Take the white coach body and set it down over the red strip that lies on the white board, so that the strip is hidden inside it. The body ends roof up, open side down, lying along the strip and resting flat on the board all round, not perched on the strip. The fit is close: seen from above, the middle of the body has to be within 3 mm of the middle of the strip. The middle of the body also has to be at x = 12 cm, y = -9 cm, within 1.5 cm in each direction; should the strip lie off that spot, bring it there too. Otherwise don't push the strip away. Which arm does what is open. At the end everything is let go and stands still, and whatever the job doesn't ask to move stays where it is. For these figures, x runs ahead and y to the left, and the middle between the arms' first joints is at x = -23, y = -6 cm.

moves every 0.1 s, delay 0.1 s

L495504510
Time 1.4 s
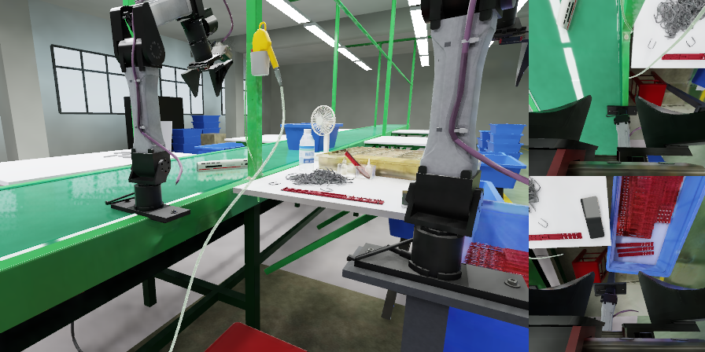C511 R604487401525589538584499446087 L449485491524589538585499448087

L490507520500501500500
L482517533501503499500
L476524540502506499500
L473533545502508498500
L474538549503510497500
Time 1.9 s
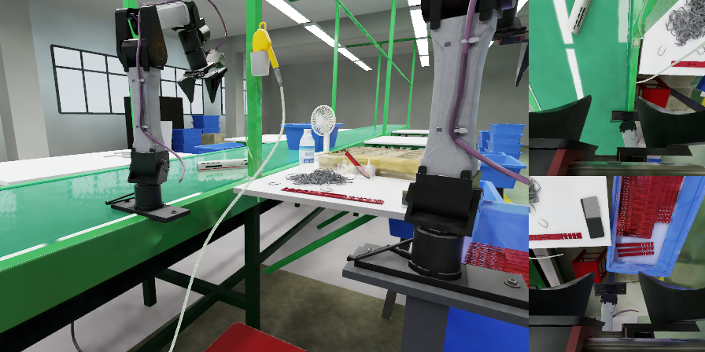C511 R604487401525589538584499446087 L442491503524588541587500450087

L481542553504511495500
L488543555505511495500
L499541557505510494500
L506539559505509493500
L514536560506508492500
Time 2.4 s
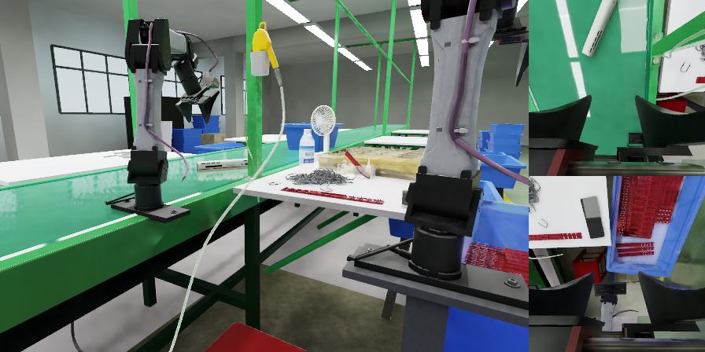C511 R604487401525589538584499446087 L435508528530583546583501444087

L518533561507506492500
L524526562508505492500
L530519564508504492500
L534516565508503492500
L541517564507504492500
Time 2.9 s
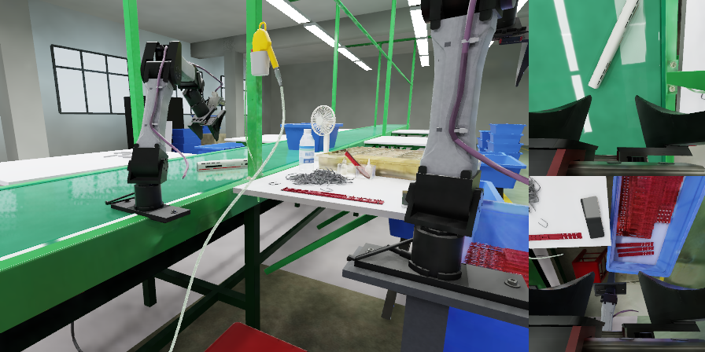C511 R604487401525589538584499446087 L440525555538577551580500440087

L542518558506503493500
L539518553505503493500
L532515543504502495500
L526513535503502496500
L520511524502502497500
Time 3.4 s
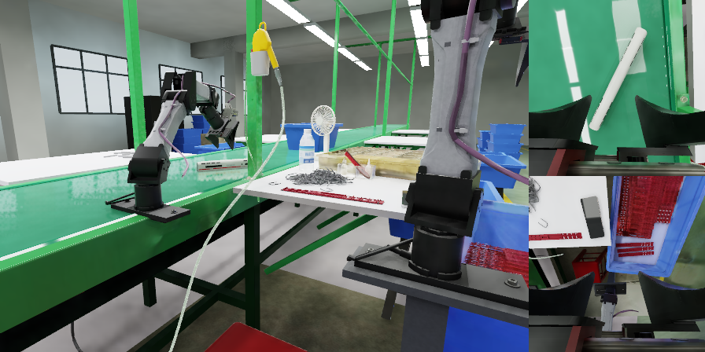C511 R604487401525589538584499446087 L452535576543572555579499439087

L516509518502502497500
L512504510502502497500
L510499505502502498500
L510495502502502498500
L510494502502502498500
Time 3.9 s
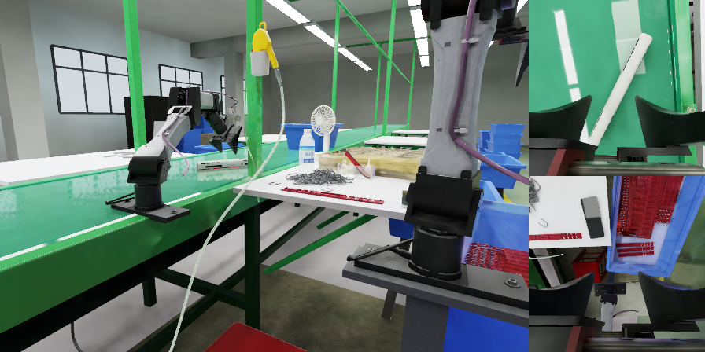C511 R604487401525589538584499446087 L454540583544572555579498439087

L510494502502502498500
L510494502502502498500
L509495502502502498500
L506498501
L502500501
hold
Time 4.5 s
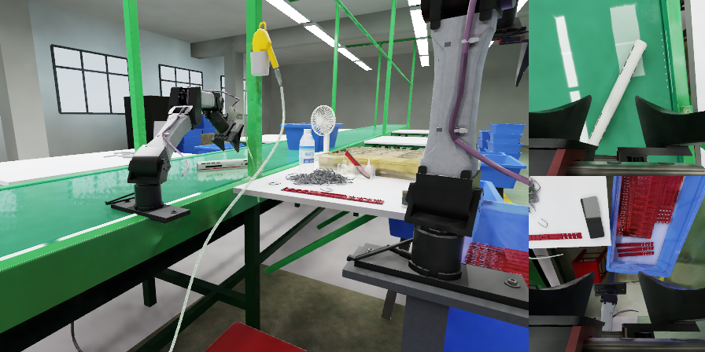C511 R604487401525589538584499446087 L457538583546569555578499437087

L499502500
L499502500
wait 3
L499510499500503500500
L499518499500506500500
L498529495498507501500
L497530495499508501500
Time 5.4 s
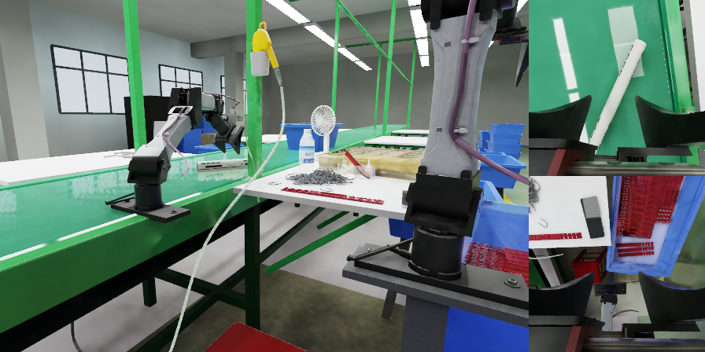C511 R604487401525589538584499446087 L458542584548569554576498435087

L497531495499507501500
L497527495499505501500
L495520496499503501500
L494517496
L494511498
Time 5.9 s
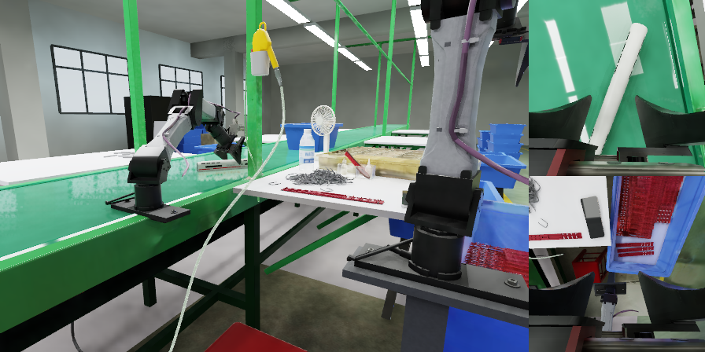C511 R604487401525589538584499446087 L460552583552569551572497430087

L493508497
L493506497
L493506497
L493505497
L493504498
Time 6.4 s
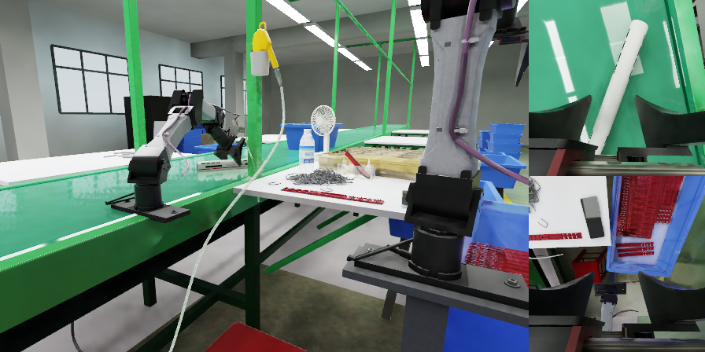C511 R604487401525589538584499446087 L460554583552569550571497430087

L494502499
L494500500
L496499500
L498498500
L500497500
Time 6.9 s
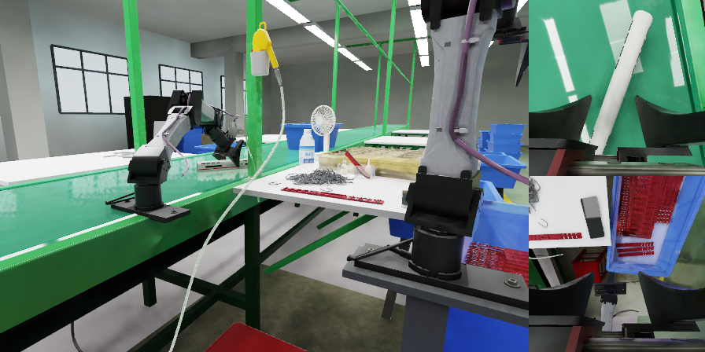C511 R604487401525589538584499446087 L458555582551570550571497430087

L501497500
L501496500
L501496500
L501497500
L501496500
L501496501
L501496501
L501496501
L501496501501500500460
L501496501501500500460
L501496501501500500460
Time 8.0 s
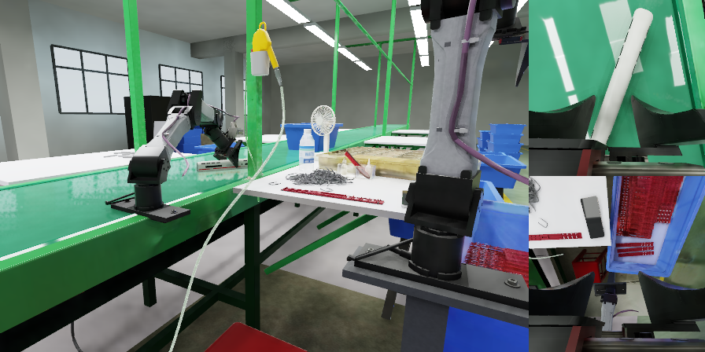C511 R604487401525589538584499446087 L458555582551570549571497430059

L501496501501500500460
L501496501501500500460
L500497501501500500468
L500496501501500500468
L500497501501500500468
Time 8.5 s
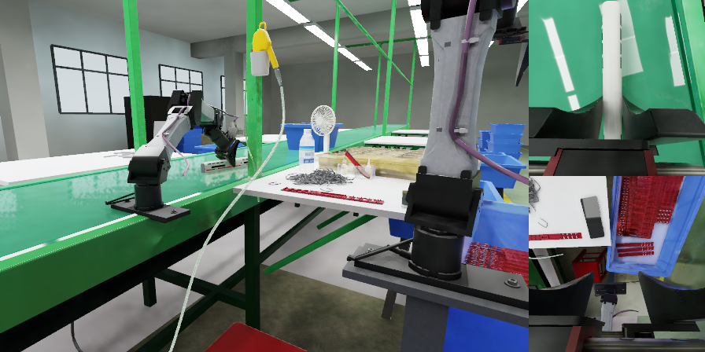C511 R604487401525589538584499446087 L458555582552570549571497430033

L500497500
L500497500
L500497499
L500496500
L500496500
L500497500
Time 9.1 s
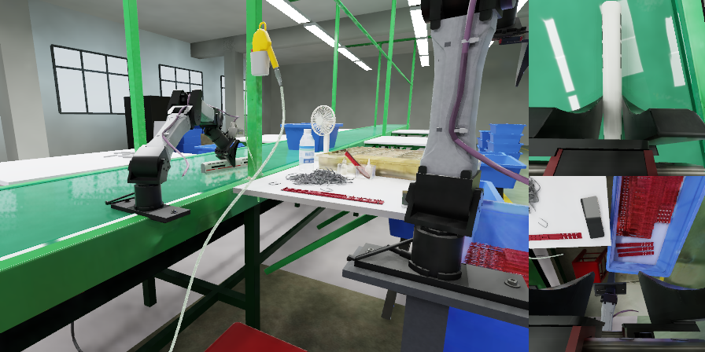C511 R604487401525589538584499446087 L458555582552570550571497430033

hold
hold
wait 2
L498490495
L495480491
L488465480500502500490
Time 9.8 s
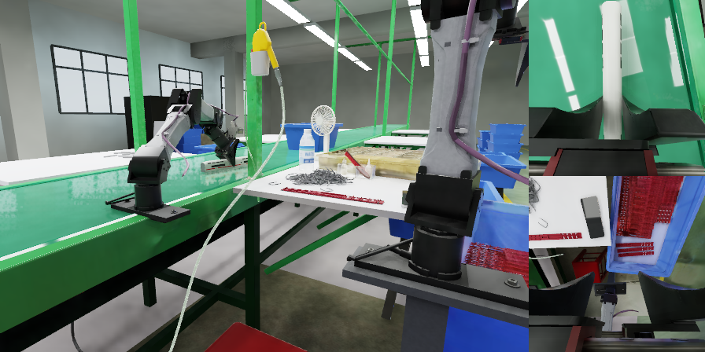C511 R604487401525589538584499446087 L458554581552570549571497430033

L480456471501503500490
L469454459502505500490
L462458452502507500490
L460466446501509499490
L461472443501511499490
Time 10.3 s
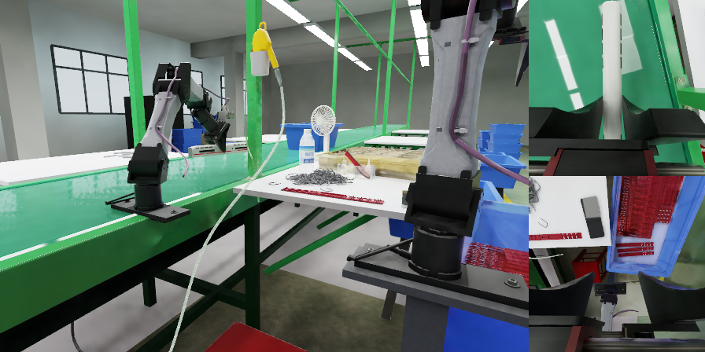C511 R604487401525589538584499446087 L447536566552570549569498428033

L464477441501513499490
L467478440502514499490
L471477440503516499490
L473476439503518498490
L479474439505520498490
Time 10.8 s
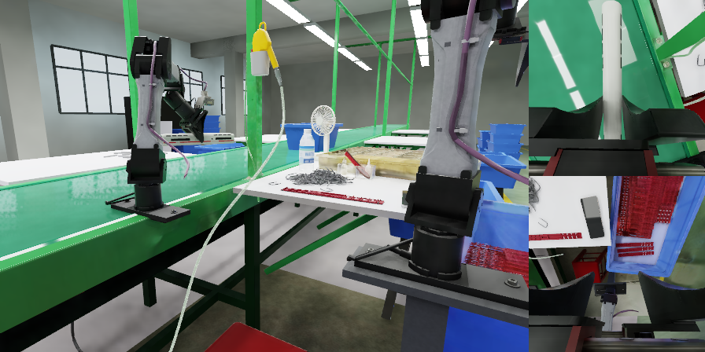C511 R604487401525589538584499446087 L431523538557571540561496421033

L484474440506521498490
L495473441507523498490
L503472442508524498490
L516474445508525497490
L526475448508525497490
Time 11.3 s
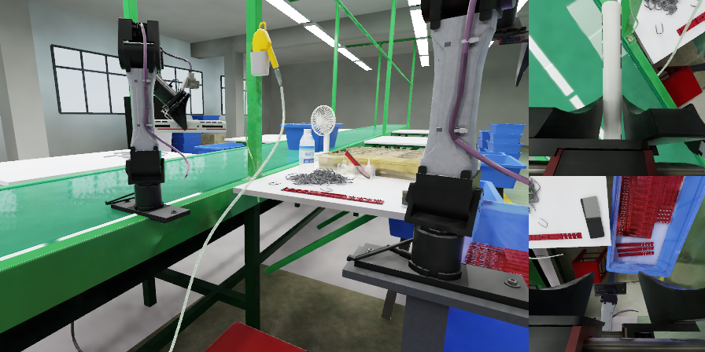C511 R604487401525589538584499446087 L426510509566571525541495409033

L539479453508525497490
L549483456506523497490
L561489458503522496490
L565494459499520496490
L567500460496517496490
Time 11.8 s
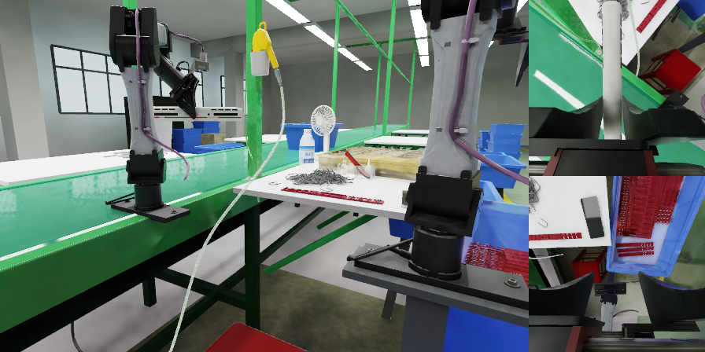C511 R604487401525589538584499446087 L444501488571570511509506401033

L568504463494514496490
L568510462491511497490
L567515461488509499490
L565522462487507502490
L563527463487506504490
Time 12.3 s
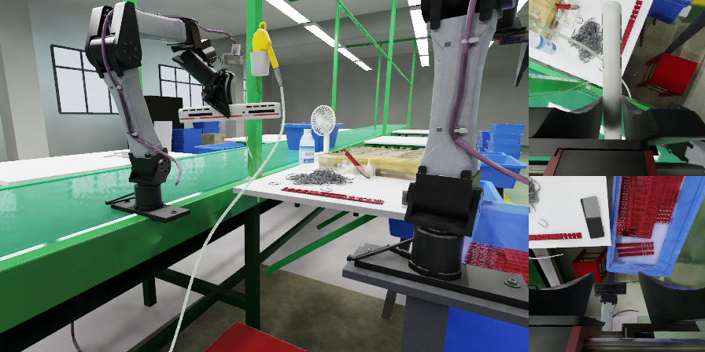C511 R604487401525589538584499446087 L474500473576565495481514403033

L560532465487505506490
L559536467489505507490
L560543470490505508490
L559550471491505509490
L557555473492506510490
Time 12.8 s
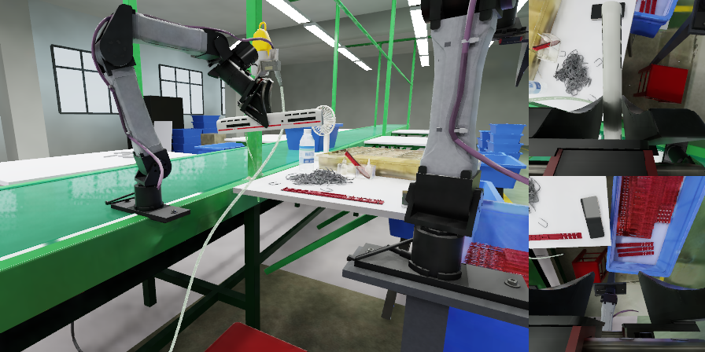C511 R604487401525589538584499446087 L502508459575563480465512407033

L556558474493507510490
L550560478494507509490
L545559481496507509490
L534554486497506508490
L528550490498505507490
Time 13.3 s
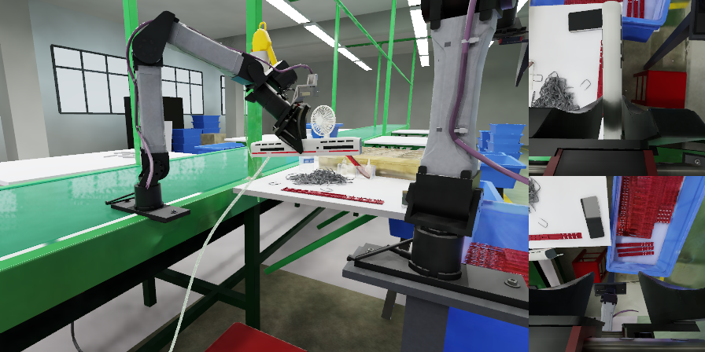C511 R604487401525589538584499446087 L525526449569565468453507412033

L521540496498504505490
L515535498498504504490
L510526498499503504490
L507518497499503503490
L505514496499502503490
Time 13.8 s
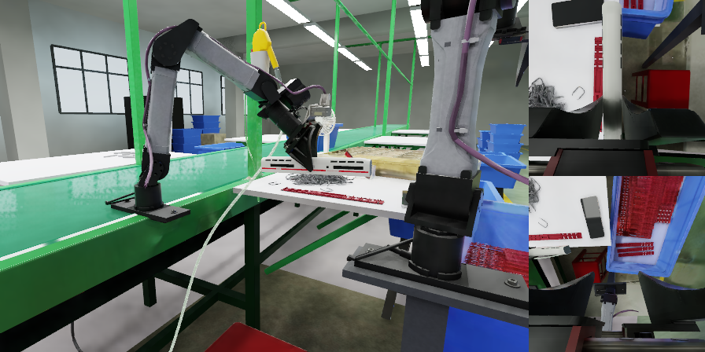C511 R604487401525589538584499446087 L530536448567566466450505413033

L505514496499502503490
L505514496498502503490
L505514497498502503490
L505511498
L505504498
L504498499
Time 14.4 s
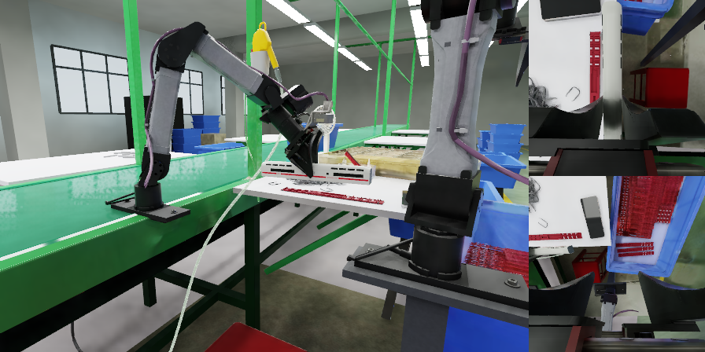C511 R604487401525589538584499446087 L530540448564568464449502414033

L503496499
L502498499
hold
hold
hold
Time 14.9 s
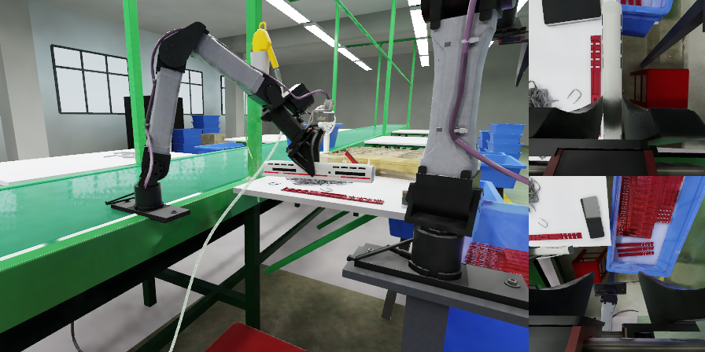C511 R604487401525589538584499446087 L532539447564567463448503414033

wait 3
L503503504503500496490
L507506509506500493490
L504513511507500493490
L498522511507499496490
L497525513507498496490
L497526516508496496490
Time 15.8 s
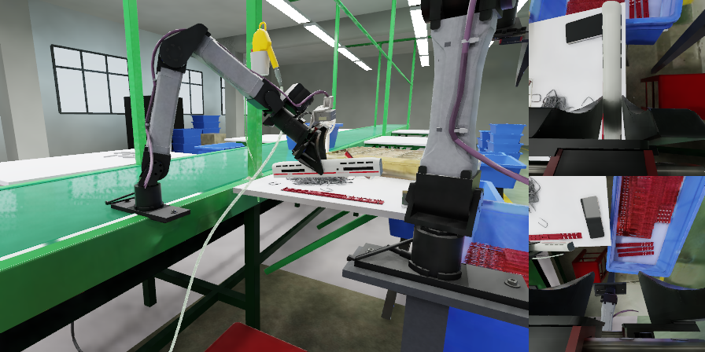C511 R603487401525589538584499446087 L538537450573560467448516416033

L497528515506496500490
L497529513505496503490
L498529513504496504490
L499526513504496503490
L496521511503496503490
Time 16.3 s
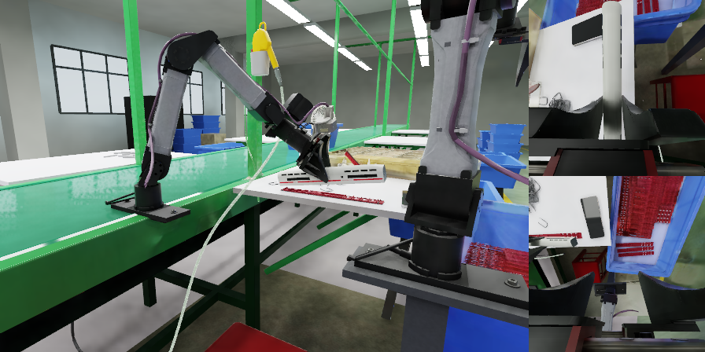C511 R603487401525589538584499446087 L542543453577556471450526418033

L494515509502496503490
L492511508502496503490
L491511508501496503490
L491511508501496503490
L491511507501496504490
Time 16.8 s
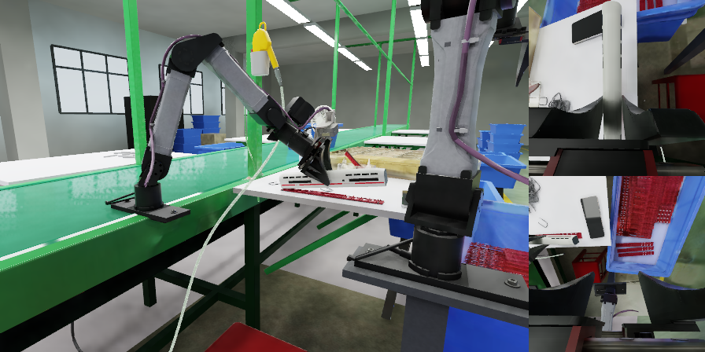C511 R603487401525589538584499446087 L543545454578556472450528418033

L492510505501497503490
L494507503500498502490
L495505502
L498501502
L500499503
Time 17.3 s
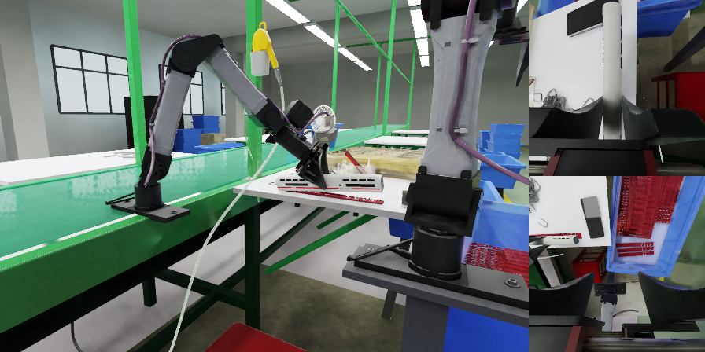C511 R603487401525589538584499446087 L541548454577559474451527417033

L500499502
L500499502
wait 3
L502502499
L503505498
L504506497
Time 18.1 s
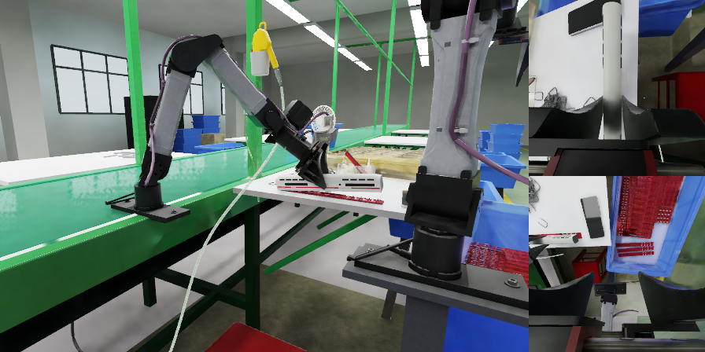C511 R603487401525589538584499446087 L541548455577558475452528417033

L504507495
L505506494
L506506494
L506508495500500502490
L507510494
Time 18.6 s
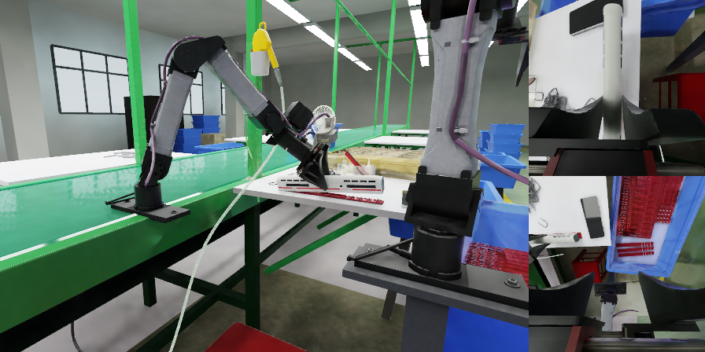C511 R603487401525589538584499446087 L542549456578558475453528416033

L507511494
L507512493500501502490
L507509494499501503490
L508506496498501503490
L508504498497502503490
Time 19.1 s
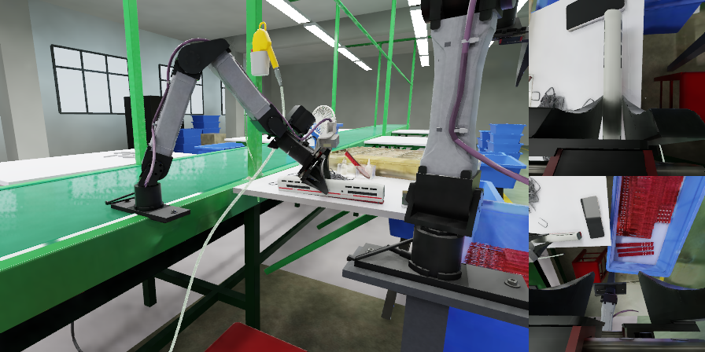C511 R603487401525589538584499446087 L543552456577559477453528416033

L507504499497502503490
L506504499493502505490
L506503497490503507490
L506502498487503507490
L505502499486503507490
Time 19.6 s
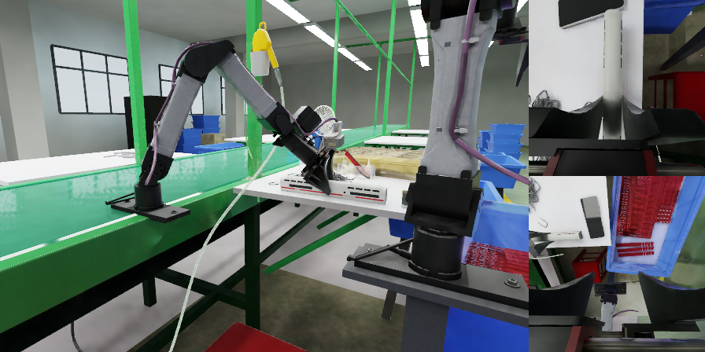C511 R603487401525589538584499446087 L544553456573562472450521416033

L504504499485502507490
L504505498485502508490
L503508497488502506490
L502510496493502503490
L497510497495501502490
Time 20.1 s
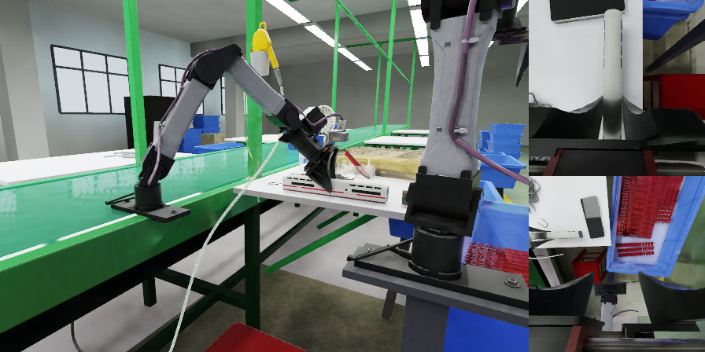C511 R603487401525589538584499446087 L546553458567563461448502415033

L494507497496501502490
L494504498497501501490
L494502497497502501490
L494501496497501501490
L495501496497502501490
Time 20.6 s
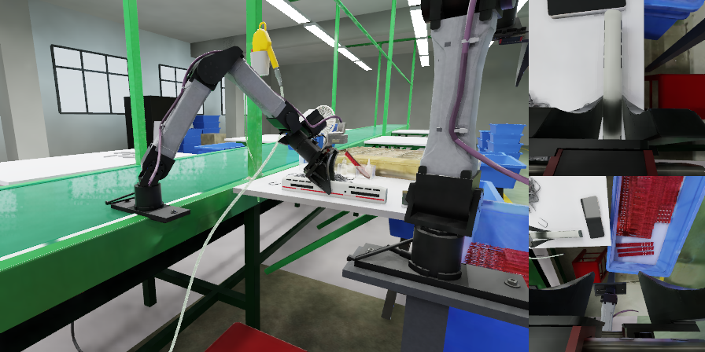C511 R603487401525589538584499446087 L545554458567563460448501415033

L495501495498502501490
L496501495498502501490
L496501495498502501490
L496501495498502501490
L496501496
L497500497
L498500497
L499500498
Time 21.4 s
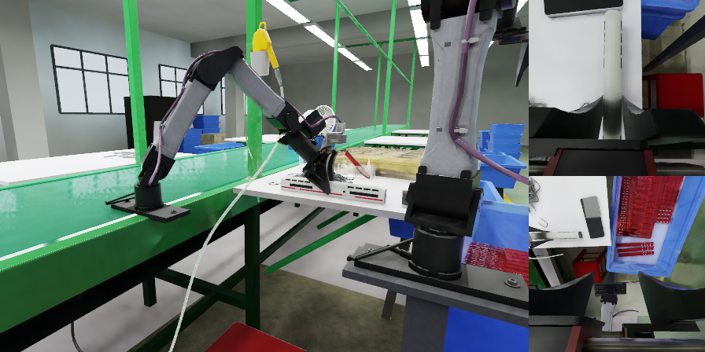C511 R603487401525589538584499446087 L545554458566562458447499415033

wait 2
L500499499499500501540
L501498499500500500540
L504495502500500499540
L509491504501499498517
L511484506501500498513
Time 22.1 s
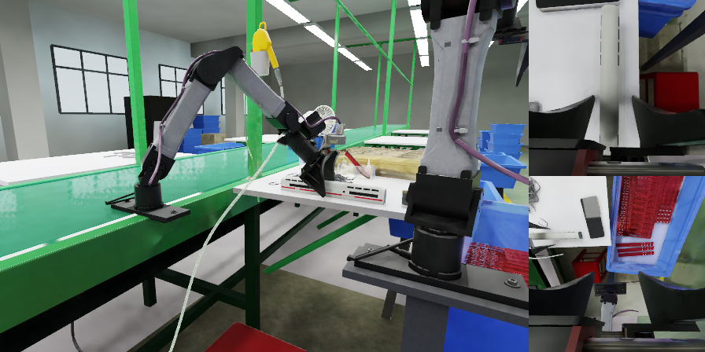C511 R603487401525589538584499446087 L543555457564564457447496415077

L515476508501499497506
L518461510502499495500
L517452509502499495500
L512441506503499495500
L511431505504499493500
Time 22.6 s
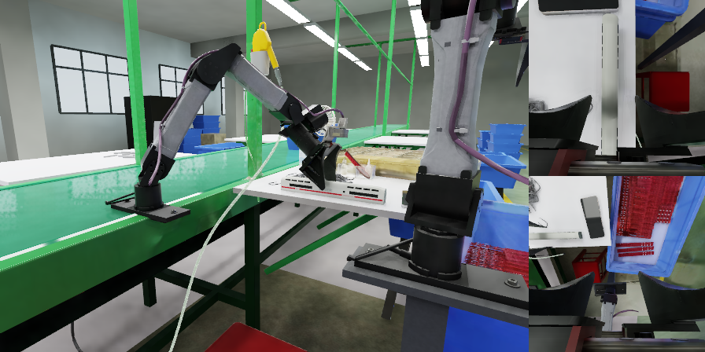C511 R603487401525589538584499446087 L543550457561565455447492416086

L509427504505499491500
L509428504505499489500
L508446504505499491500
L509463504504499492500
L509475504503499494500
